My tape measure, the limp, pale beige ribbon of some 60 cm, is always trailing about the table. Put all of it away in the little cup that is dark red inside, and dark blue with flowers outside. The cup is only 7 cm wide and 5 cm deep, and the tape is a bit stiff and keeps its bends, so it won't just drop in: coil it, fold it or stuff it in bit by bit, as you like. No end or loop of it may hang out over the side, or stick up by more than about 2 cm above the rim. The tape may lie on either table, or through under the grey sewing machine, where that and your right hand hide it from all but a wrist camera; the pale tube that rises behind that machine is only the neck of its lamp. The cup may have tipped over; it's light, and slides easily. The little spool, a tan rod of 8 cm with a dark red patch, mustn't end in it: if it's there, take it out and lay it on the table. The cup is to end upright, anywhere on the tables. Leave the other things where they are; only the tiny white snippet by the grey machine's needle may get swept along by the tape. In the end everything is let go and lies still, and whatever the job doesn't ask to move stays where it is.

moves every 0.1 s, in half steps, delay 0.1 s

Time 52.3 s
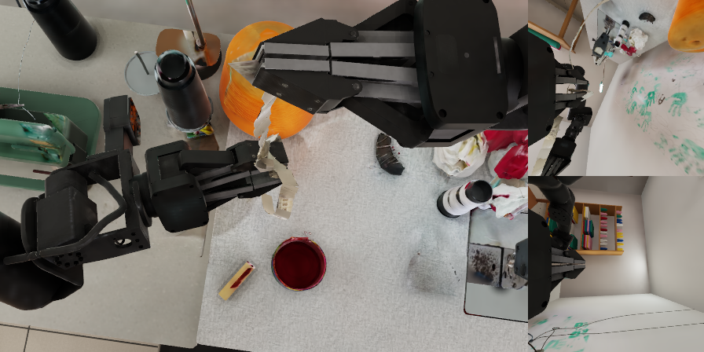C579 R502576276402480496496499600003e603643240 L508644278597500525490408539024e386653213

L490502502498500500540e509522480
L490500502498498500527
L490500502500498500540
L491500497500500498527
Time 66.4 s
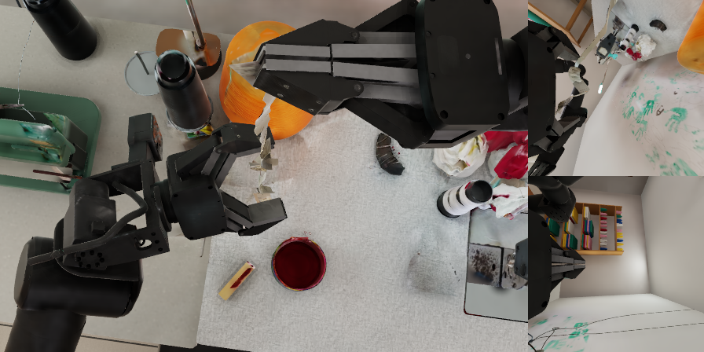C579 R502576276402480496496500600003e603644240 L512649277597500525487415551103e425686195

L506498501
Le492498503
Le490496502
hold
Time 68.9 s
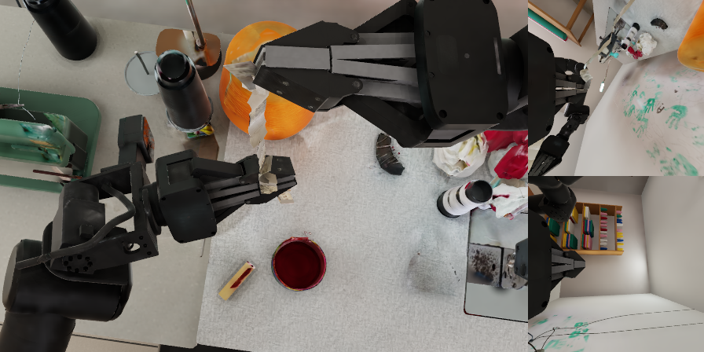C579 R502576276402480496496499600000e603644240 L510647276597499525485415551004e423685194

hold
hold
hold
hold
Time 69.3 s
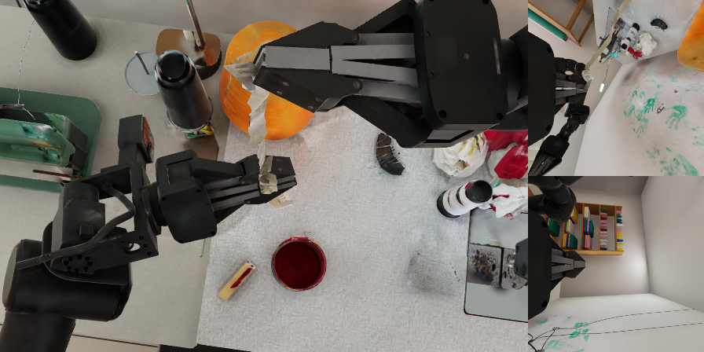C579 R502576276402480496496500600000e603644240 L510647276597499525486415551004e423685194

hold
hold
hold
hold
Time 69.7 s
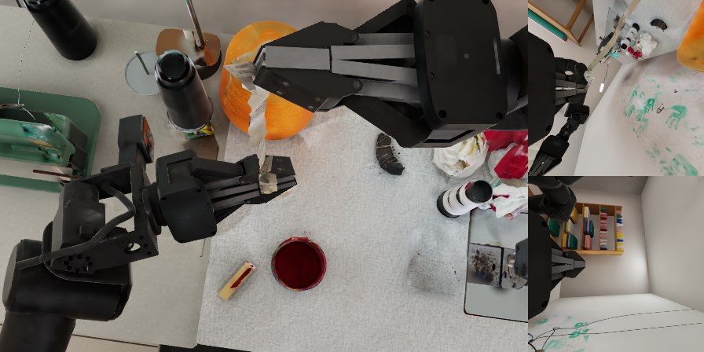C579 R502576276402480496496500600000e603644240 L510647276597499525486415551004e423685194

hold
hold
hold
hold
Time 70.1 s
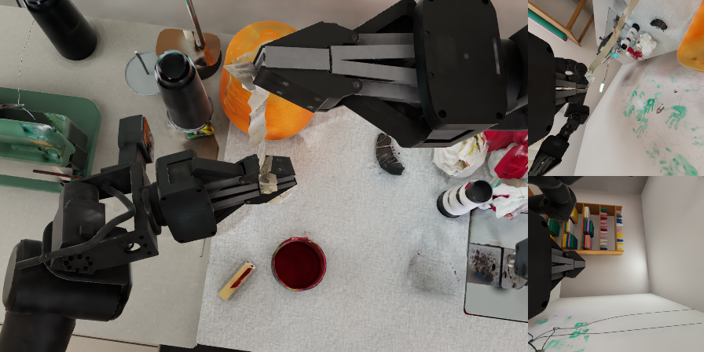C579 R502577276402480496496500600000e603644240 L510647276597499525486415551004e423685194

hold
hold
hold
hold
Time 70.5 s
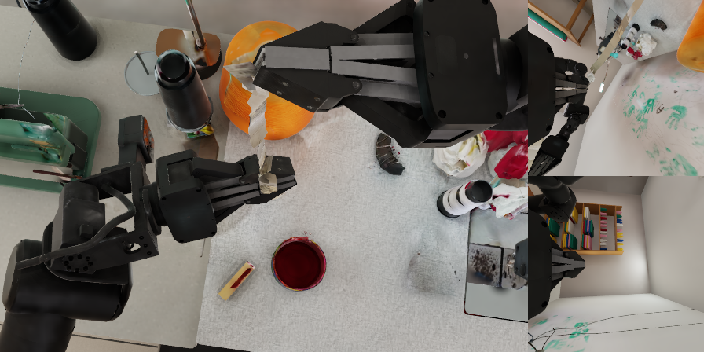C579 R502577276402480496496500600000e603644240 L510647276597499525486415551004e423685194

hold
hold
hold
hold
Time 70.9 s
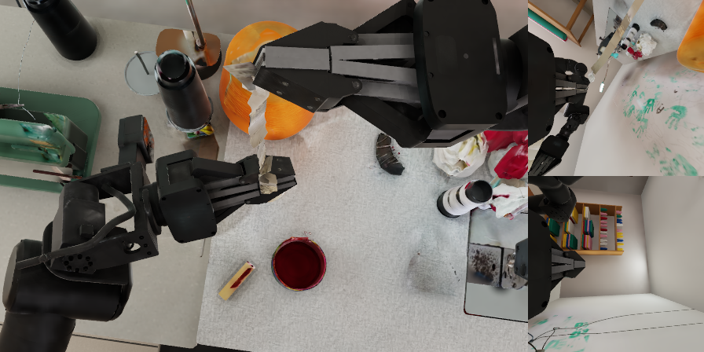C579 R502577276402480496496500600000e603644240 L510647276597499525486415551004e423685194

hold
hold
hold
hold
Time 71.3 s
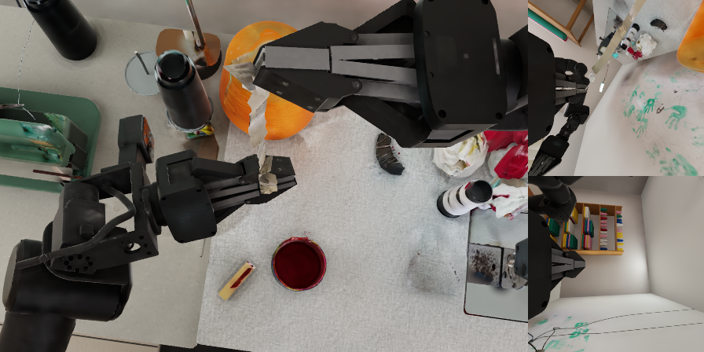C579 R502577276402480496496500600000e603644240 L510647276597499525486415551004e423685194

hold
hold
hold
hold
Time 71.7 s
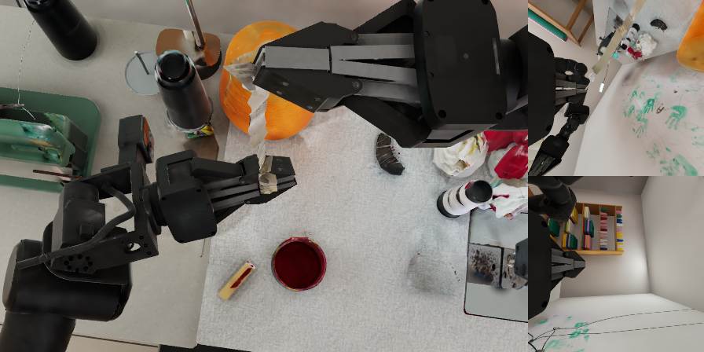C579 R502577276402480496496500600000e603644240 L510647276597499525486415551003e422685194

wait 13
R500506500
R500514500
R498518511 L500498500519500505498
R494520521499498496500 L500496500540500509498
R490520526 L498494502546500510498
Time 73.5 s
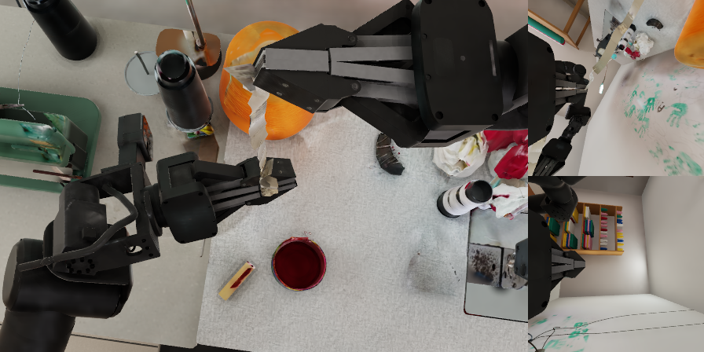C579 R502579278402480495495499600000e602645240 L510649276597500525490409539003e422685195

R490518526 L498492502546500510498
R492516522 L498492502540500509498
R492518522498498498500 L498492502540500509498
R490520522 L500492500546500510498
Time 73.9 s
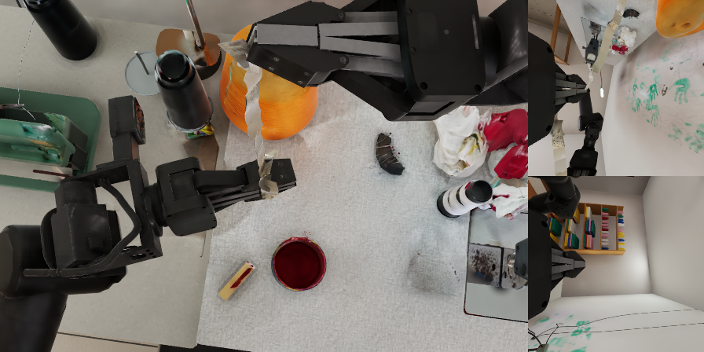C579 R501581282402481494494499600000e601645241 L510649276597500525497401510003e421684198

R490522524499498496500 L498490500548500510498
R490522522 L498490502548500510498
R493518519 L498490502538500508498
R493520517498498498500 L498490500540500507498
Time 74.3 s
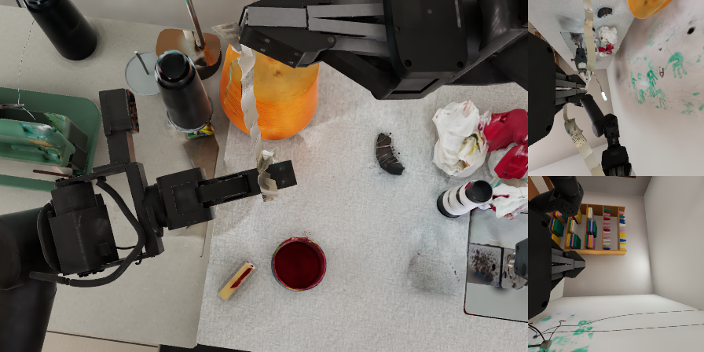C579 R500585286402482493493499600000e599645242 L510649276597500525506402479003e422685201

R491524520497498496500 L500488500548500510498
R491526520499498496500 L500488500551500511498
R491524520 L500484498553500511498e508502511
R493518516 L498486498538500506498e495498505
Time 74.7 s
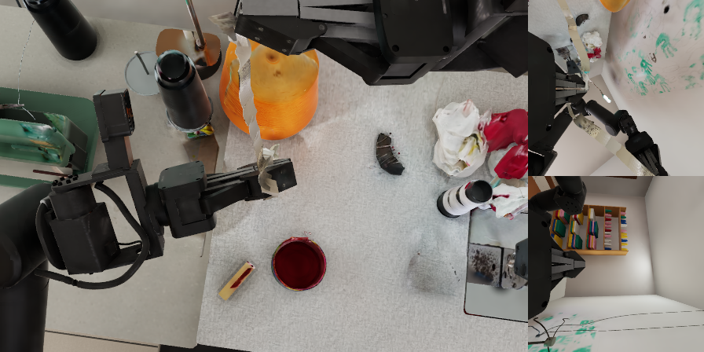C579 R499589290402483492492498600000e598645242 L510649277597500526514416447003e425686203

R492522514497496496500 L499488496538502508498
R493526516 L501492496549502512498
R493528517 L501486494555500513498
R493528517500498498500 L501486494555500511498e471490483
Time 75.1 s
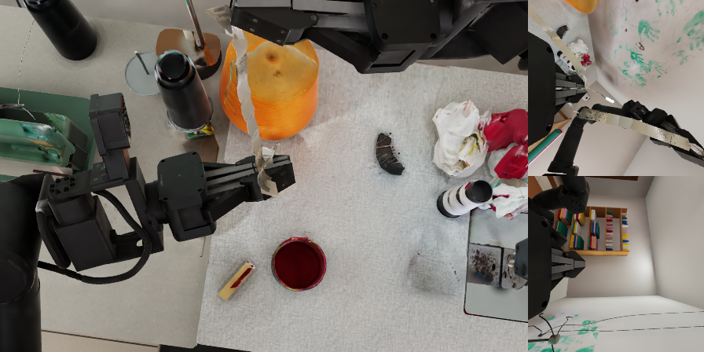C579 R498592293402484491491499600000e597645243 L509649277597500526520435427003e426686203

R494522511 L503488491532502507498e461486486
R493524509 L507498484532504509498
R494528511497498496500 L505494491549502512498
R493534516497498494500 L507496484555504515498
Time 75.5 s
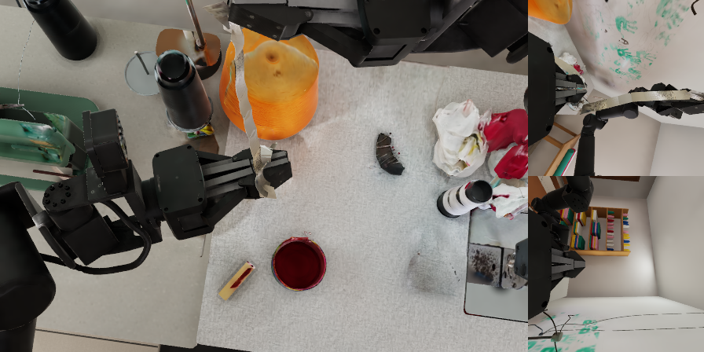C579 R497595295402485490490498599000e596646243 L509648278596499527525462411003e420684200

R492530514 L507496484551504513498
R494528513500498498500 L508498486547504512498
R494532513 L506498487549504512498
R493536516497498496500 L504498489549504512498
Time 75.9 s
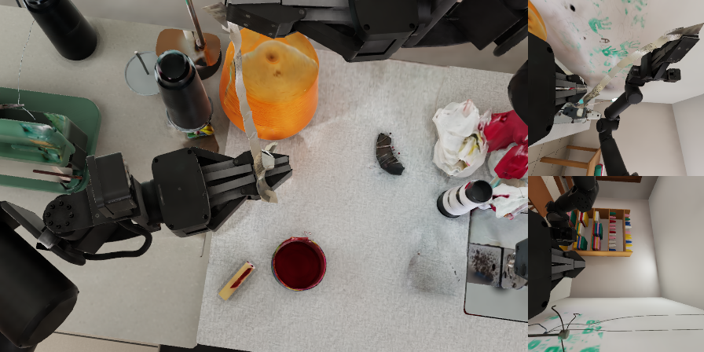C579 R496601298402486489489498599000e595647243 L509647277596499527527506404003e413680197

R492534514 L505502491547502512498
R494524511 L505500493532502509498
R495526509498496498500 L505500491534504510498
R495532509 L503498495547502512498
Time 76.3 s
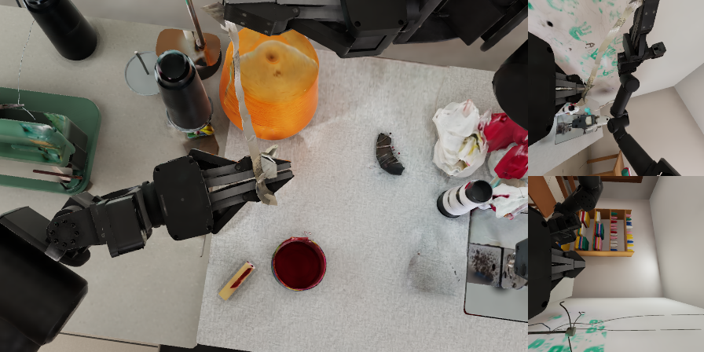C579 R496605300402487487487498599000e594648244 L509648277596499526525536410003e409678197

R494536511497498496500 L503500495551502513498
R495536509 L503500495551502513498
R497524507 L503498495530502507498
R497524505497498496500 L504496497532502509498
